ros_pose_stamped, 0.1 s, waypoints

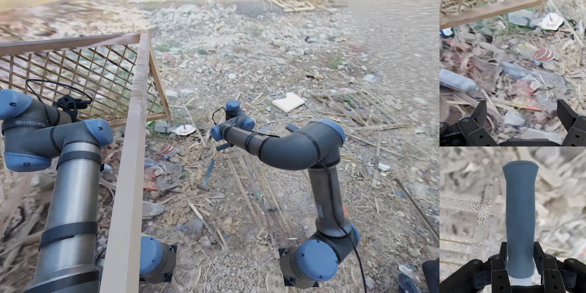R 663 -23 67, 0 0 -100, 87 49 0, 35. L 372 532 416, 49 0 -87, 1 -100 1, 87. Camera -102 22 920, 65 3 -76, 3 -100 -1
right_pose: {position: {x: 0.6625, y: -0.0225, z: 0.0673}, orientation: {x: 0.506, y: 0.862, z: 0.000, w: 0.002}}
right_gripper: {position: 0.0353}
left_pose: {position: {x: 0.3718, y: 0.5316, z: 0.4165}, orientation: {x: 0.968, y: 0.007, z: 0.251, w: 0.004}}
left_gripper: {position: 0.0873}

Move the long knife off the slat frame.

right_pose: {position: {x: 0.7061, y: -0.0152, z: 0.0439}, orientation: {x: 0.505, y: 0.863, z: -0.001, w: 0.002}}
right_gripper: {position: 0.0000}
